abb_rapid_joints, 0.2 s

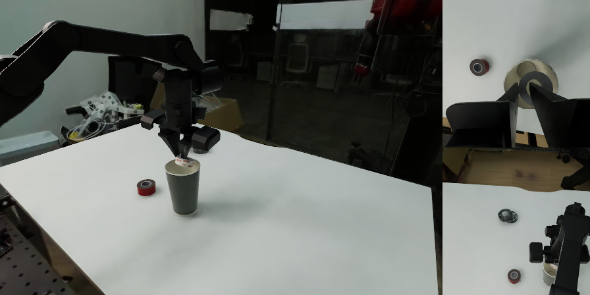R joints -14 135 127 -79 -8 -19, 461 -88 161, 9 13 -99, 10 -99 -12, 13. Camera 78 -471 432, 75 51 -43, 57 -82 1
MoveAbsJ [-13.9,134.7,126.8,-79.0,-8.4,-19.3], vmax, fine, tool0;
g_MoveTo 12.6;

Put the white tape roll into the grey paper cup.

MoveAbsJ [-13.8,134.7,123.7,-76.1,-8.1,-19.2], vmax, fine, tool0;
g_MoveTo 0.0;
